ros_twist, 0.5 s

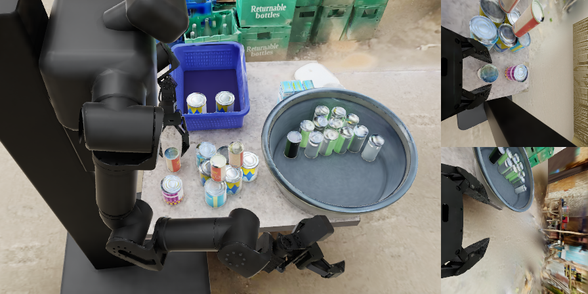R 488 -321 206, 79 23 -57, 28 -96 -1, 95. L 53 105 71, -5 -64 -77, -100 7 1, 64. Camera 136 -694 1222, 6 58 -81, 99 -11 0

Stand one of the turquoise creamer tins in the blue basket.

right_twist: {linear: {x: 0.000, y: 0.000, z: 0.000}, angular: {x: 0.00, y: 0.00, z: 0.00}}
right_gripper: {position: 0.095}
left_twist: {linear: {x: 0.059, y: -0.002, z: 0.095}, angular: {x: 0.06, y: -0.01, z: 0.26}}
left_gripper: {position: 0.094}
